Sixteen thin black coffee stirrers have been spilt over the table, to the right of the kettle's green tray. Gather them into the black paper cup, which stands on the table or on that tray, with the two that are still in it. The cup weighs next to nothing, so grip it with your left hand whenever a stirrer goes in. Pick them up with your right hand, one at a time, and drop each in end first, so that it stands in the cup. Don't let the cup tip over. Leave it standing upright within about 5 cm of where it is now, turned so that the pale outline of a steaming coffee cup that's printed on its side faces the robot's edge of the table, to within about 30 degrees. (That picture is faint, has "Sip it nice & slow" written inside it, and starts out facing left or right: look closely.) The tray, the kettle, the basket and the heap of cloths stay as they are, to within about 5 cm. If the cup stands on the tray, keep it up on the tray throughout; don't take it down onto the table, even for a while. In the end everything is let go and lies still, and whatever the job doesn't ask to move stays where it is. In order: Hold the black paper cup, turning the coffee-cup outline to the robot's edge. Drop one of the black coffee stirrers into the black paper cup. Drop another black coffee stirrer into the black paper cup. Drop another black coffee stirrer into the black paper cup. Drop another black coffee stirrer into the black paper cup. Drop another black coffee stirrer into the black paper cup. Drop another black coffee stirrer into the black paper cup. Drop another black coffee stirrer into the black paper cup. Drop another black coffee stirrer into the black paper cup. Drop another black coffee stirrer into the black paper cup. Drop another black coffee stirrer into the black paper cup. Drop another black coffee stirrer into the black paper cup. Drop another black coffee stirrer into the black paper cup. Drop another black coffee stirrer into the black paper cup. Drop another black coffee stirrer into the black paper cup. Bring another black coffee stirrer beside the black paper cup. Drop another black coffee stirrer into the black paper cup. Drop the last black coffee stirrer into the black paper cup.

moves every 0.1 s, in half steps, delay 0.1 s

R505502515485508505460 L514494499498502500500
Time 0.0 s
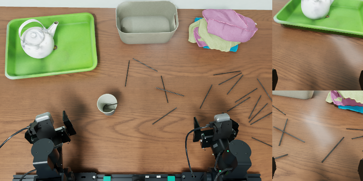C571 R568692294491539592598490514091 L435694293472537589595497532091

R509502529471516507460 L528488499
R514498542461524512460 L534480498498502498500
R519476550467528513470 L523466496502492498500
R522468559470532515481 L517454496506488499500
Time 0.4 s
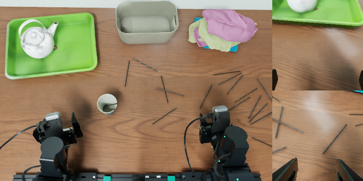C571 R569696297495557582599495510034 L442696293480542589597498523091

R520468562470532515495 L517454496506486499500
R519470566468532515500 L519454496506484497500
R519470566469532513500 L521452496508484497500
R519472568469532513500 L526452499511484495500
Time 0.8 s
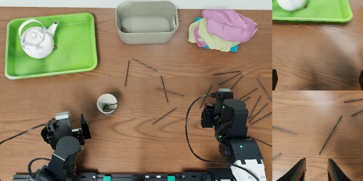C571 R571695306501575566600502496023 L450694292484545588598500518091

R521474571469532513500 L530450499511484493500
R523472573470534513500 L540452500511484493500
R523476571470534513500 L550452501513486491500
R521480569470534513500 L562456504515488490500
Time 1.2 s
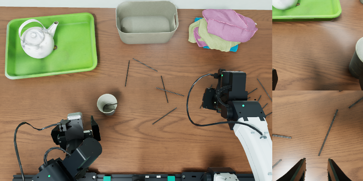C571 R574695315505590544598504481023 L459692290484548586599504515091

R521484567470532513500 L568460505515490488500
R519488564470532513500 L572472505515492488500
R518492560470532513500 L574482506516494486500
R514496556469532513500 L570496507514498485500
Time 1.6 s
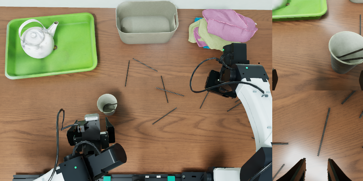C571 R577695322506598521594502466023 L471693289485548586599507513091

R513498552469532513500 L566502507514500485500
R513506548481524510500 L555514508513502491500
R514512540493518507500 L544520507513502493500
R509510527499512506500 L523514506510500499500
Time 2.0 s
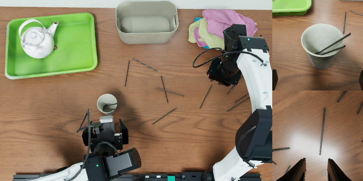C571 R580696329503600502589498454023 L482697290490547588599501510091

R508516519502508504500 L502506502508498503500
R508524515502506504500 L498494504508498501500
R511530509 L498490504508498501500
R510536503 L496490504508498501500
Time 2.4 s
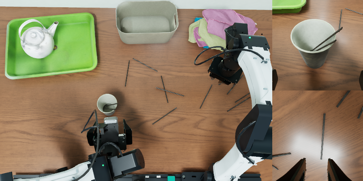C571 R581698331502600503587500451023 L485700290491547588600501510091

R506536499 L496490504508498501500
R504534500 L496490504508498501500
R504532500 L498490504508498501500
R504532498 L498494502
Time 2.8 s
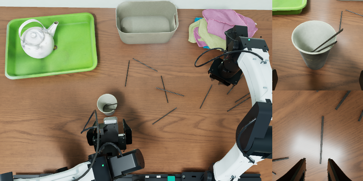C571 R582701331502600503587500450023 L484699290491545589599501510091

R504534498 L498496500
R504528498
R502522500
R502516500
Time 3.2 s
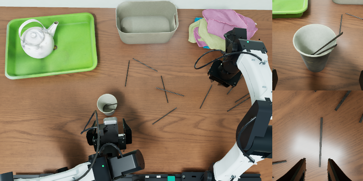C571 R583703330502600502587500450023 L484698290490543590599501510091

R502516502
R502516502
R502516502
R500512500
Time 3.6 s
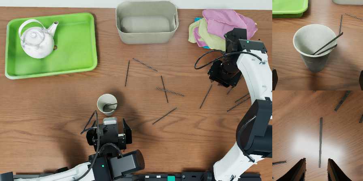C571 R583704330501600502586500450023 L484698290490543590599500511091

R498506500
hold
hold
hold
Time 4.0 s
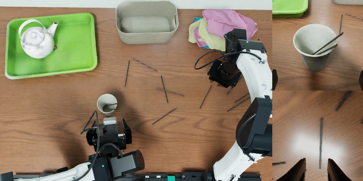C571 R583705330501600501586500450023 L484698290490543590599501511091

hold
L497512510502496500500
L492522517506492501500
L488530523510488505500
L479528524511486509500
L481522524511488509500
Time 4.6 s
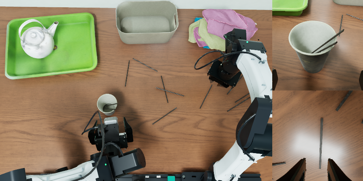C571 R583705330500600501586500450023 L485702292488540591599498514091

L483516524511490507500
L486512523511490509500
L486512521509490511500
L486510523509488511500
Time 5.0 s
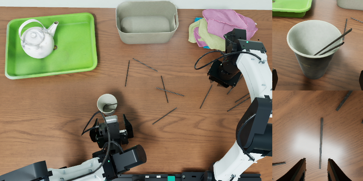C571 R583705330500600501586500450023 L484706295484535592598497518091

L484508522509488509500
L483506524509488509500
L485506525509490509500
L483508524507490511500
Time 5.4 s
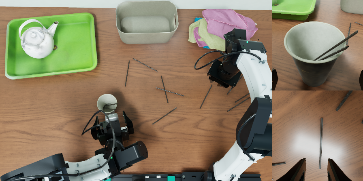C571 R583705330500600501586500450023 L484708298480531593597496523091

L482508522507488513500
L481506524505488513500
L483504526507488511500
L485500529507488509500
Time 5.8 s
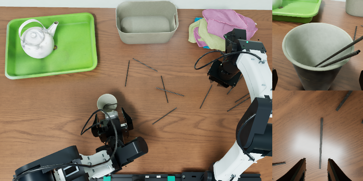C571 R583705330500600501586500450023 L483710301474527593596497527091

L485502529505488511500
L485500529505488511500
L489498531505488509500
L495496530505490507500
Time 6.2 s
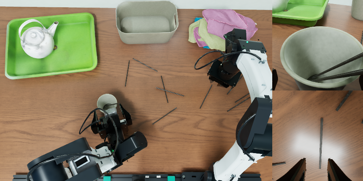C571 R583705330500600501586500450023 L481711305469523592595498532091

L501494530503492506500
L504494523502496504495
L502492518502496504495
L503494514502498502495
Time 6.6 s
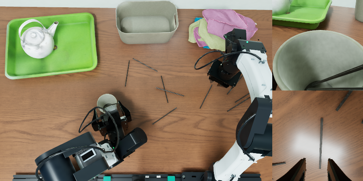C571 R583705330500600501586500450023 L480711307466521592594499535087

L503494512502496502495
L501494512502496502495
L501494512502496502495
L501494508502498500495
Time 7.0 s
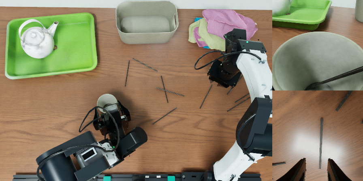C571 R583705330500600501586500450023 L480711308465521591594500535080

L501496506500500500495
L502498504500500500495
L502498502500500498495
L502498500500500498495
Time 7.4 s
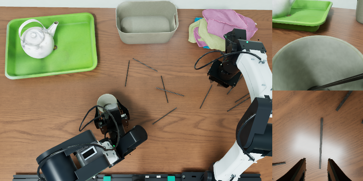C571 R583705330500600501586500450023 L480711309465520591593501536073

L502500500500500498495
L502500500500500498495
L500500500500500498495
L500500498500500500495
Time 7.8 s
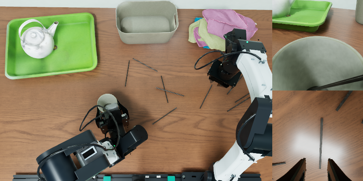C571 R583705330500600501586500450023 L481710309465520591593500536067

L500500498500500500495
L500500500500500500495
L500490498500500498509
L500480498
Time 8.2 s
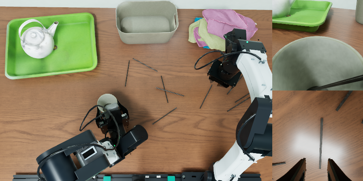C571 R583705330500600501586500450023 L481710309464520591593501536066

L504478502500508498500
L509478511501516494500
L505492511494526501500
L501504510489534513500
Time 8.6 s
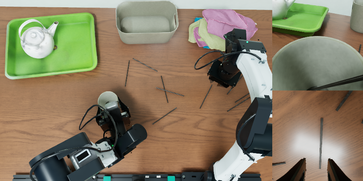C571 R583705330500600501586500450023 L482706311468519593594493534066

L511508513486544515500
L516510516484552518500
L523512514484560518500
L531508513486564515500
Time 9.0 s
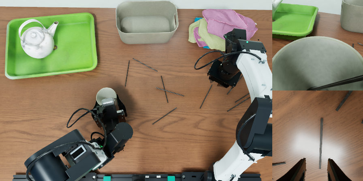C571 R583705330500600501586500450023 L481705314482521596598494519067

L537508512487568513500
L539506508489570511500
L542502502493570507500
L544500499495572506500
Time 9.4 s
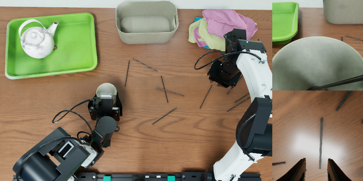C571 R583705330500600501586500450023 L481706318505526596600499496067

L545500493495572506500
L543496488498572504500
L544496480500572502500
L543498476502574502500
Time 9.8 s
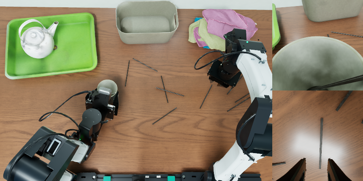C571 R583705330500600501586500450023 L481706321528529592596499471067

L541498472502574500500
L541496470504574500500
L541490470506576499500
L539488470508576497500
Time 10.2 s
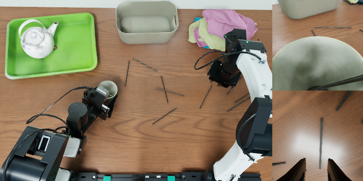C571 R583705330500600501586500450023 L482707320551532580585498447067

L534490465511576495500
L532488461511574493500
L529488457513574493500
L525482454515572492500
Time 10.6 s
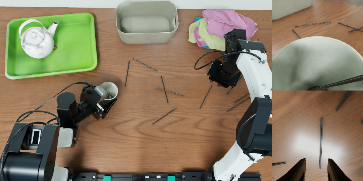C571 R583705330500600501586500450023 L482709318571532562567496426067

L520480458519566490500
L518476462523560488500
L514476465523552488500
L511476469523546488500
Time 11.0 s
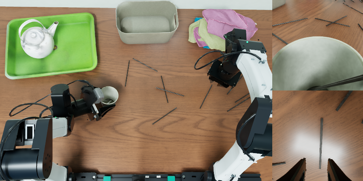C571 R583705330500600501586500450023 L482710314585531541546492412067

L509476475523540488500
L508476481523536488500
L506478485525532489500
L505478486528528487500
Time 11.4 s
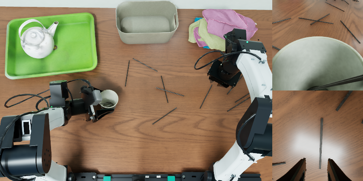C571 R583705330500600501586500450023 L483710311592530527531490406067

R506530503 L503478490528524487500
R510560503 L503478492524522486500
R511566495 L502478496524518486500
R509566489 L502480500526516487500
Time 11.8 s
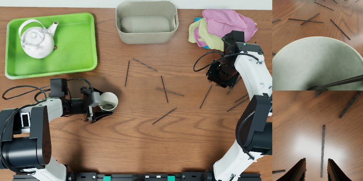C571 R583711332501600503586501450023 L482710308594528518521491403067

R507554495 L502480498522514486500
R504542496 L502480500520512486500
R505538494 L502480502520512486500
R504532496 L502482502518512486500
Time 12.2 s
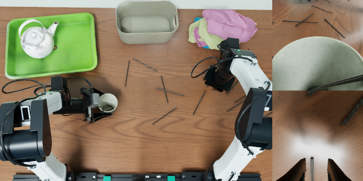C571 R584720331501600502586500449023 L482709307596527512514492401067

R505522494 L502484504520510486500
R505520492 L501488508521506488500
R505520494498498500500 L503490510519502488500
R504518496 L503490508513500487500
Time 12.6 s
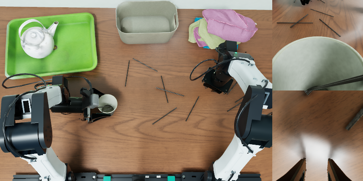C571 R584724331501600502586500449023 L482710306596526507509495400067

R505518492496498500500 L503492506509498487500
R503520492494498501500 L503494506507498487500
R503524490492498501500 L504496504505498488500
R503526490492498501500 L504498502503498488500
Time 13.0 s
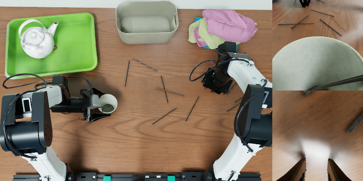C571 R584725331500600501586500450023 L482710307597525508508498400067

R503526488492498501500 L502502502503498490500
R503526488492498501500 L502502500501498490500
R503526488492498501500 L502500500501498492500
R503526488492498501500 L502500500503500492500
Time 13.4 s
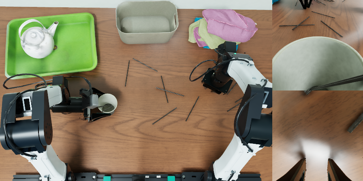C571 R584725331500600501587500450023 L482710307597523508509499400067

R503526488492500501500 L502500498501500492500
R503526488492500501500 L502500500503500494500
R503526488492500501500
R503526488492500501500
